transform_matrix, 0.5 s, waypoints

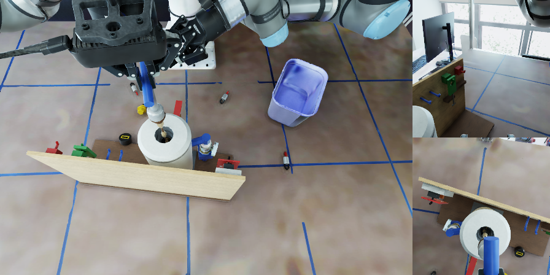R 595 -57 505, 2 1 -100, 15 -99 0, 17. L 408 -40 373, 31 -82 -47, -93 -36 0, 46. Camera 849 21 817, -42 6 -91, 5 100 4
right matrix: 0.989 0.149 0.015 0.595 0.149 -0.989 0.007 -0.057 0.016 -0.004 -1.000 0.505; gripper: 0.017
left matrix: 0.170 -0.934 0.314 0.408 -0.438 -0.357 -0.825 -0.040 0.883 0.002 -0.470 0.373; gripper: 0.046

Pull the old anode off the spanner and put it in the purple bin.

right matrix: 0.991 0.134 0.015 0.547 0.134 -0.991 0.007 -0.111 0.016 -0.005 -1.000 0.620; gripper: 0.000
left matrix: 0.167 -0.934 0.315 0.407 -0.440 -0.357 -0.824 -0.041 0.882 -0.001 -0.471 0.373; gripper: 0.045
